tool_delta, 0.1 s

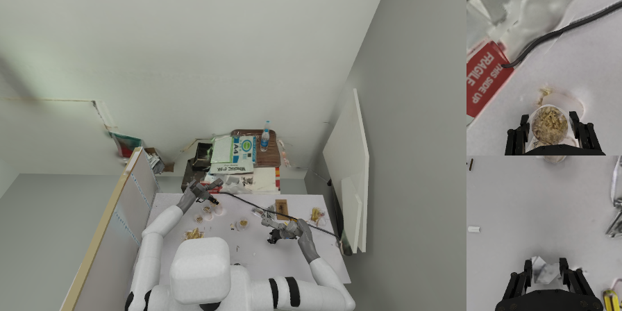R 211 1268 457, -38 91 18, 41 -1 91, 37. L -137 1234 691, 30 91 29, 68 0 -73, 56. Camera 1325, -1 75 66, 100 1 0

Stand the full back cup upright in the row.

R500500500500500500483 L502499498500501499490
